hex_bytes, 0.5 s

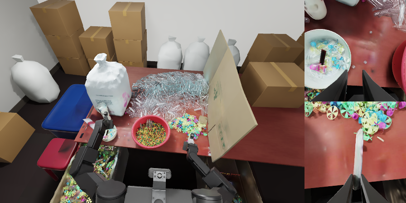R 289 1113 528, 7 84 55, 97 8 -23, 12. L -344 1029 667, 20 86 46, 97 -24 4, 23. Camera 1206, 0 74 68, 100 0 0

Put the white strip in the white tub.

8C871273D9728EA6E5FFF7B8A9D7555F38A1808C2B
